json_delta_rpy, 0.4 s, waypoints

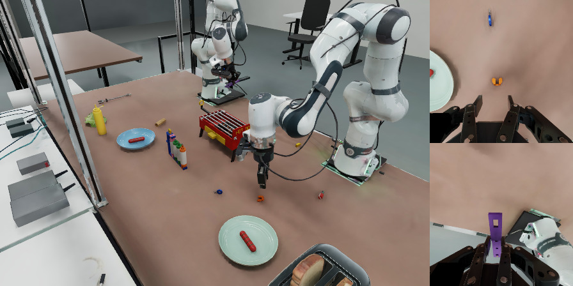R 65 -241 221, -45 -20 -87, 37 -93 2, 22. L 469 405 100, -7 11 -99, -82 -57 0, 51. Camera 1126 908 806, -53 -65 -55, -78 63 0

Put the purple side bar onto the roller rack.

{"right": {"position": {"x": 95.3, "y": 105.9, "z": 49.2}, "rotation": {"roll": 3.4, "pitch": -2.6, "yaw": -29.2}, "grip": 0.00}, "left": {"position": {"x": -0.1, "y": 0.0, "z": 0.1}}}
